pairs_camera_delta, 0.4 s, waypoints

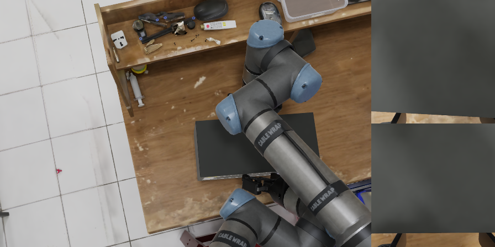R 184 -13 1075, 3 59 81, -100 8 -2, 88. L 196 144 1040, -37 -16 91, 93 1 38, 88. Camera 1207, 0 -22 -98

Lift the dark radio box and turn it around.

R: position x=-7 y=+12 z=+14 rotation rx=-0.5 ry=-1.7 rz=-8.4 grip=-1 | L: position x=+16 y=+1 z=+12 rotation rx=+0.8 ry=-2.0 rz=-8.4
